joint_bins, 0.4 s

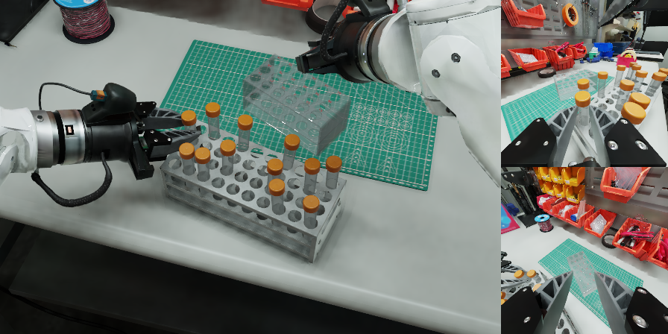R joints -6 -61 28 -90 113 58 -46, 605 24 225, 65 41 -64, 54 -84 0, 32. L joints 65 -31 -72 -86 -45 18 -53, 543 205 96, 53 -78 -35, -83 -56 -1, 15. Camera 13 0 765, 58 13 -80, 21 -98 0

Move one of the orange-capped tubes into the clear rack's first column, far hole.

150 125 108 137 140 124 138 100 123 133 124 119 125 138 129 0
